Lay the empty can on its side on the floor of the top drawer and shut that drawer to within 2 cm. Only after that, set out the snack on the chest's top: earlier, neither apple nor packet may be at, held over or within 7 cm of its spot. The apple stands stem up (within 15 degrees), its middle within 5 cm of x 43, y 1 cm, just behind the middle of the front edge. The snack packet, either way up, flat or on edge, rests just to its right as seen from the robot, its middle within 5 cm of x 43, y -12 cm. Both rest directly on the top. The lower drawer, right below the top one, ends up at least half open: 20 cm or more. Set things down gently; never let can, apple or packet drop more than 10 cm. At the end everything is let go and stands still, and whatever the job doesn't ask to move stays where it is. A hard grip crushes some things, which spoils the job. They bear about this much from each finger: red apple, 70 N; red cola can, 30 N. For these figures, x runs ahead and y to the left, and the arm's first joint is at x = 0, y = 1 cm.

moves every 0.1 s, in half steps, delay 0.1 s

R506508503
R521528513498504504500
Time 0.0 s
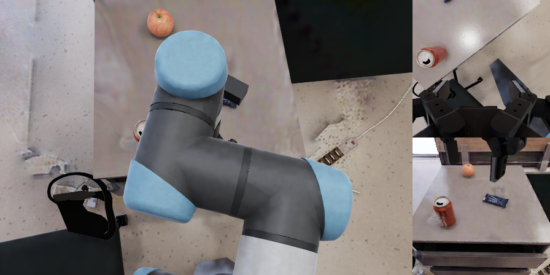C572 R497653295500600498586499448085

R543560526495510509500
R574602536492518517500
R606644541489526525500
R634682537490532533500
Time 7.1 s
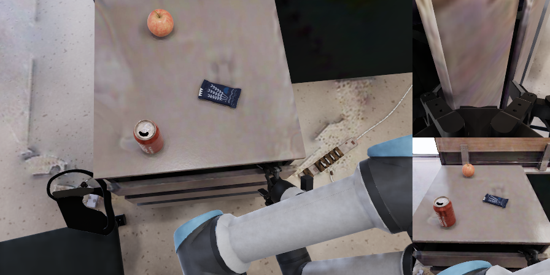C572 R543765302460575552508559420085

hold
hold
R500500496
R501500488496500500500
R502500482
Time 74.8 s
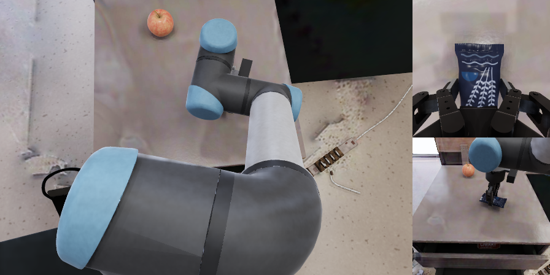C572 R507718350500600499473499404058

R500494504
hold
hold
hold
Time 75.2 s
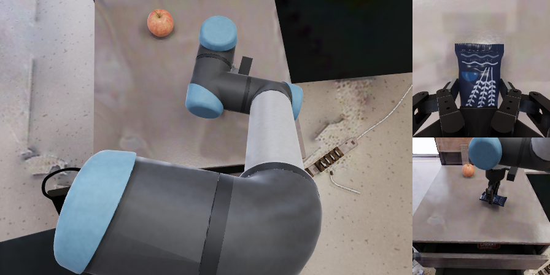C572 R507717350500600500473500404058

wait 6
R500504498
R530508470
R587516400
R634524331
R639524312
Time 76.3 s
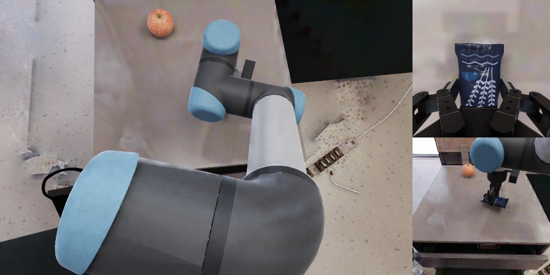C572 R513718344500600500473500404058

R608518346
R568512396
R536506442
R518500472
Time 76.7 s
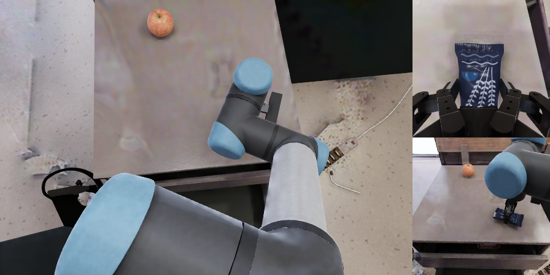C572 R525721326500600500473500404058

R508498487
R505496495
R502496498
hold
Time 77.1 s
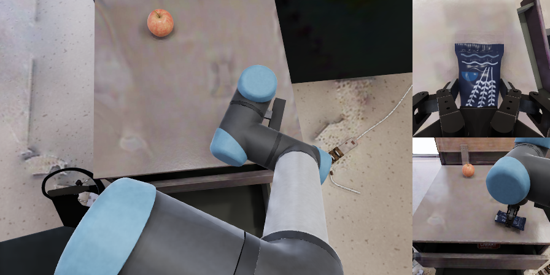C572 R526721325500600500473500404058

hold
hold
R500510502
R500518502
R500522502
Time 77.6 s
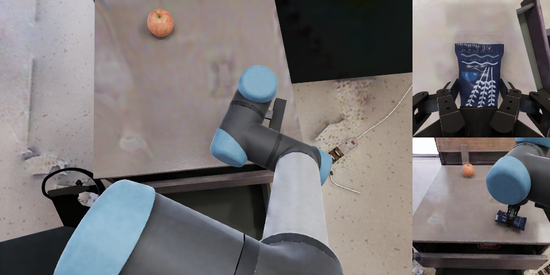C572 R527721325500600500473500404058

R498524500
R498520498
R498516498
R498512498498500502527
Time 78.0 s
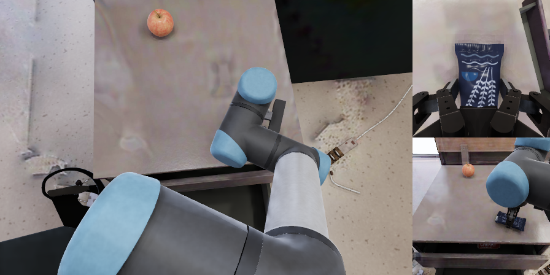C572 R527723325500600501473501404058

R498510498498500502527
R498508498498500502527
R498506498498500500527
R498504500498500500521
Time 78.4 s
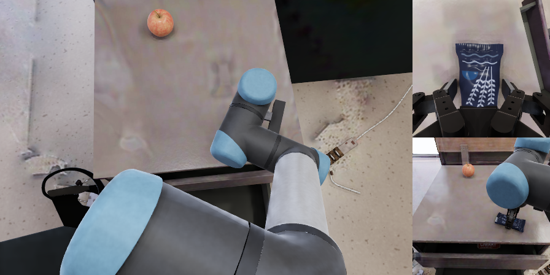C572 R527723325500600500473500404080

R500504500500500500505
hold
hold
hold
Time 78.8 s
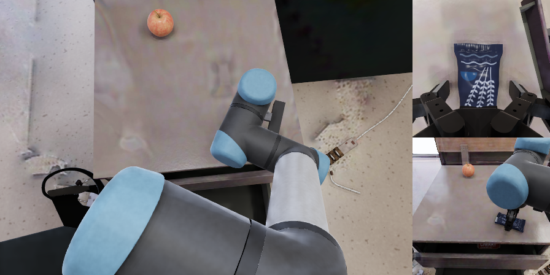C572 R527724325500600500473500404085

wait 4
R498486500
R500474498
R500464498
R500454500
R502450502
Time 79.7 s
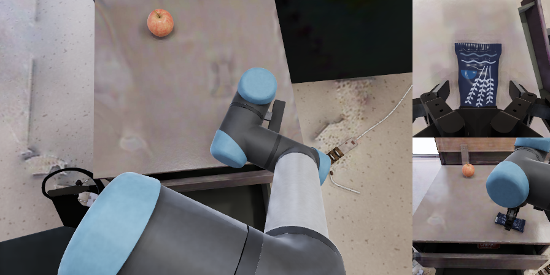C572 R526722324500600500473500404085

R502446502
R501446504
R501450504
R501462504
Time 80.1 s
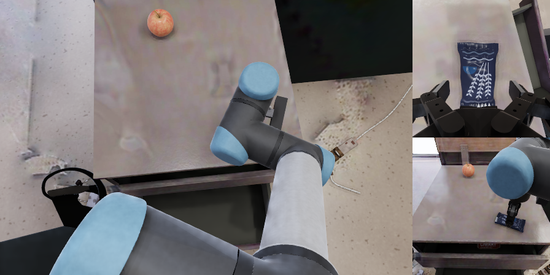C572 R526716324500600500473500404085

R502474502
R502484502
R502490502
R501492504
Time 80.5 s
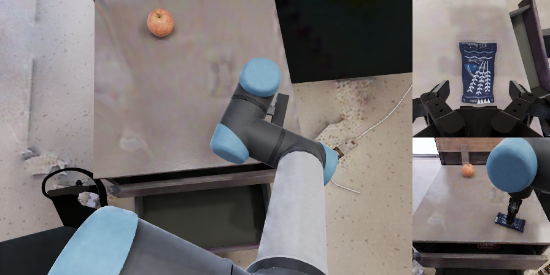C572 R526714324500600500473500404085

R501492504
R501494504
R502496502
hold
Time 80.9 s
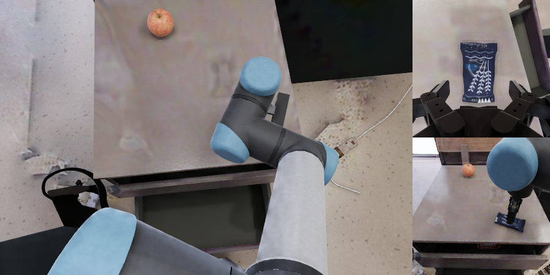C572 R526713325500600500473500404085

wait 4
R499500506
R499494524
R496486550
R492480584
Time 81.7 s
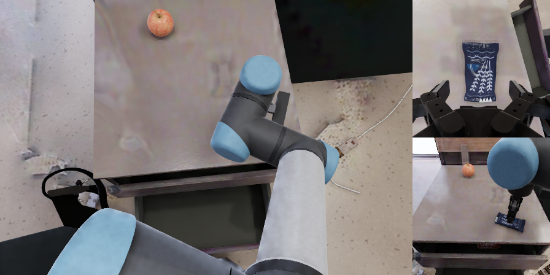C572 R527712326500600500473500404085

R483472617
R473466650
R457460678
R441458700
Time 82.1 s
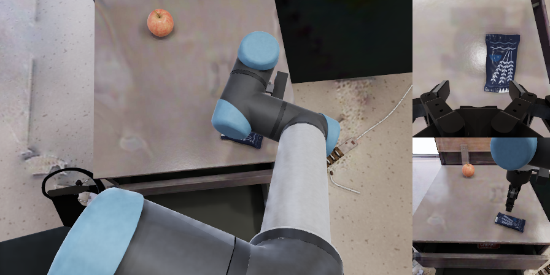C572 R525708341500600501473501404085

R421458716
R399460723
R379462725
R358466718
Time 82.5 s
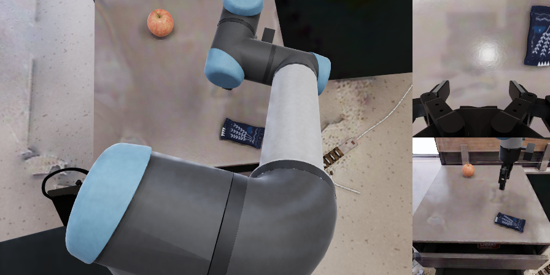C572 R516702368500600501473501404085

R385478663
R372482653
R361488642
R343490640
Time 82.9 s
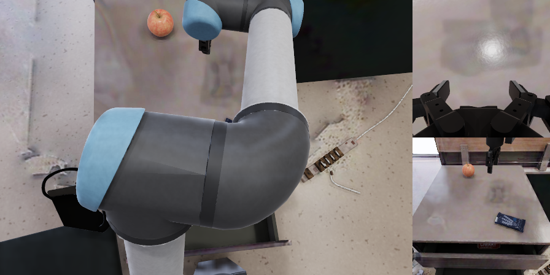C572 R501698389500600501473501404085

R330492634
R328496617
R336500598
R353504578
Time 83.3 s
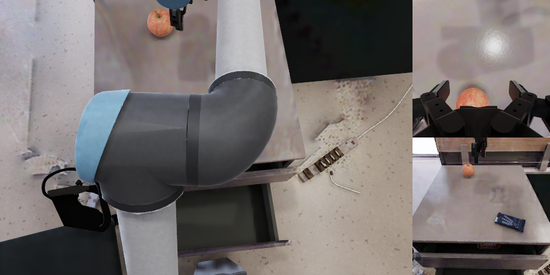C572 R481696405500600501473501404085

R378506557
R410508539
R441510523
R464510512
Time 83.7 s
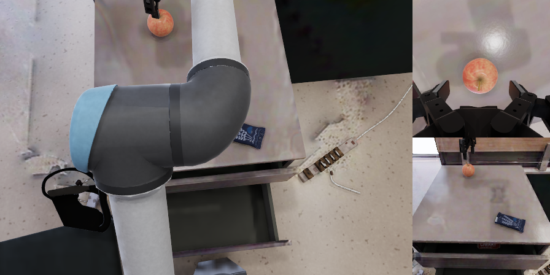C572 R468696412500600501473501404085

R481510506
R490510501
R496510500
R498508498
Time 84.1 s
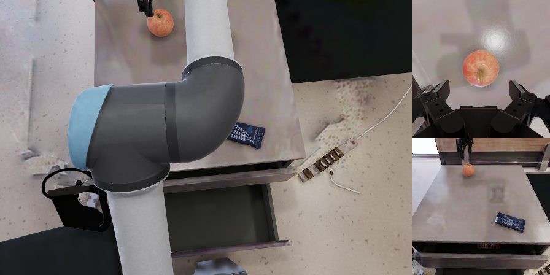C572 R465696413500600500473500404085

R502504498
hold
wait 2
R504526499
R508574497
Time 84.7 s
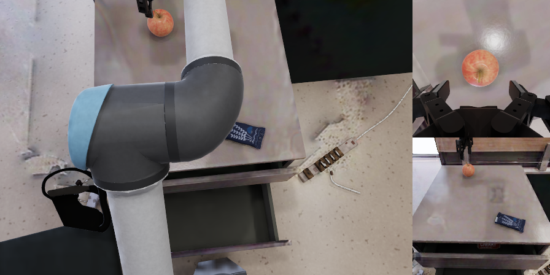C572 R465697413500600500473500404085

R510596497
R510586497
R508562499
R506538499
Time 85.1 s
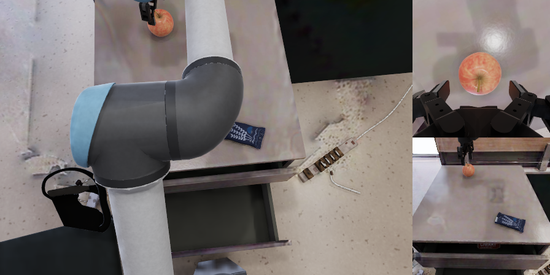C572 R466707412500600500473500404085

R504520499
R504512500
R504506500
R504504500
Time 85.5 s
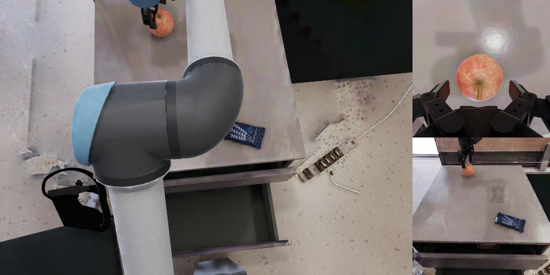C572 R466709412500600500473500404085

hold
hold
hold
hold
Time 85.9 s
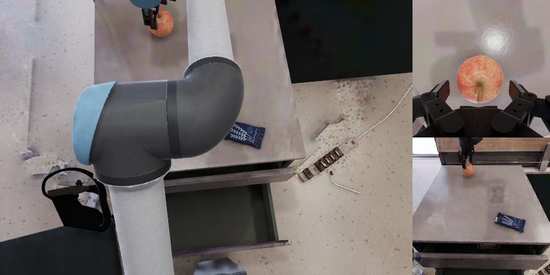C572 R466710412500600500473500404085

hold
R498510500
R500522500
R500532500
R500538500
R500538500
R500532500
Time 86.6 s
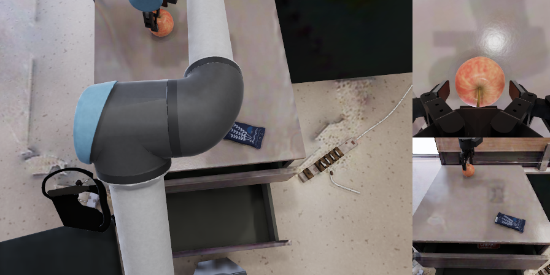C572 R466713412500600500473500404085

R500528500
R500526500
R500520500500500500460
R500514500500500500460
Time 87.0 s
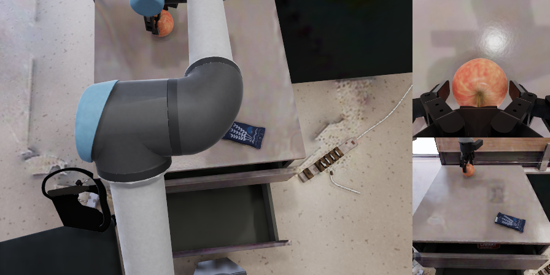C572 R466717412500600500473500404085

R500508500500500500460
R500504500500500500460
R500502498500500500460
R500502498498500500460
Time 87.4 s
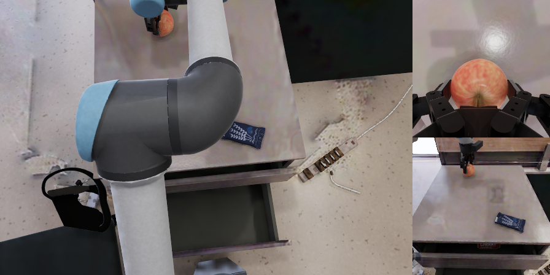C572 R466717412500600500473500404076

R500502498498500500460
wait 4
R500490498
R500478498
R500466498
R500454500
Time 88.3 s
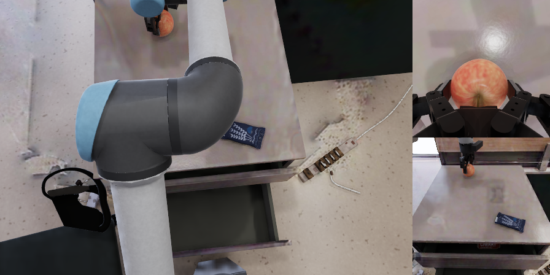C572 R466717412500600499473499404076

R500444502
R500448504
R500458504
R500466504
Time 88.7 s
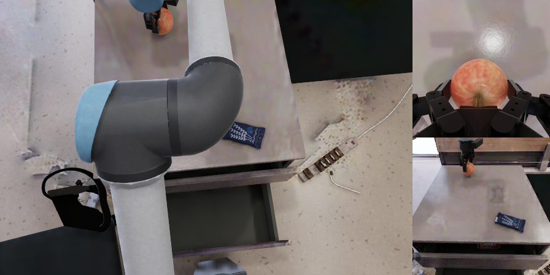C572 R466713412500600498473498404076

R500474504
R500476504
R500478504
R500480504
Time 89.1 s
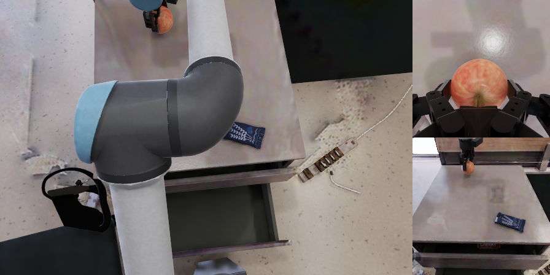C572 R466712412500600498473499404076

R500484504
R500490502
hold
hold
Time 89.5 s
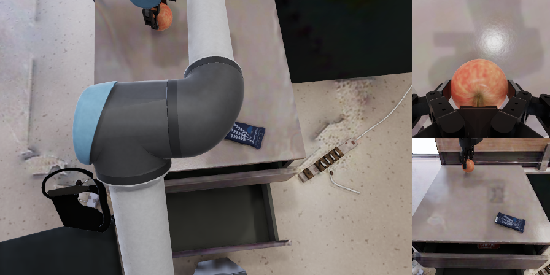C572 R466709412500600500473500404076

R500504500
R500506500
R500506500
R500506500
R500506500
R500506500
R500506500
R500506500
R500504500
R500504500
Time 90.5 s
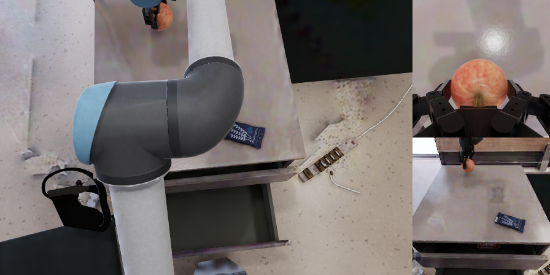C572 R466710412500600499473499404076

R500502500
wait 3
R502498496
R510496487
R520492472
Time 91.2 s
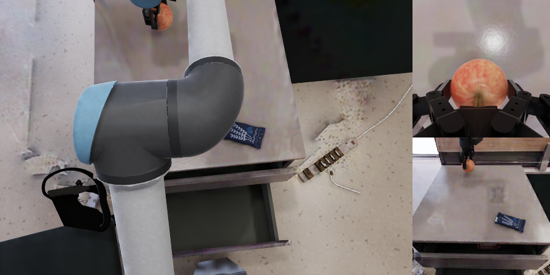C572 R467710412500600499473499404076

R534486452
R547480431
R558476408
R569476384
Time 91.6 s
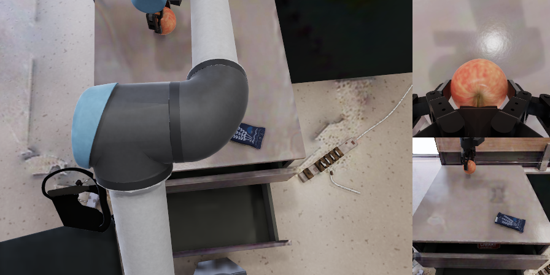C572 R471709406500600499473499404076

R576476360
R579480339
R579484316
R578490300
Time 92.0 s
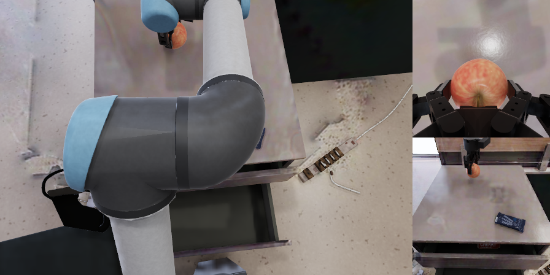C572 R480707390500600499473499404076

R571496285
R565504274
R557512267
R549520268
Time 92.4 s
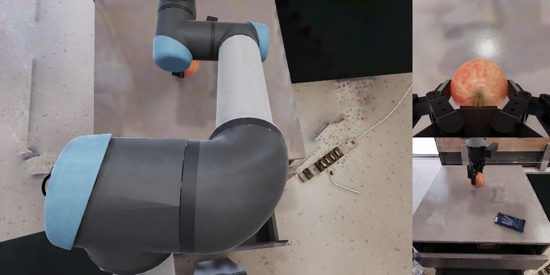C572 R488707364500600499473499404076

R541524273
R531528286
R522530305
R515528331
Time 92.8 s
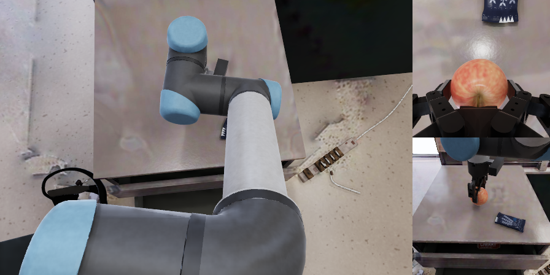C572 R493710338500600499473499404076

R511524360
R507518396
R505512432
R501506460
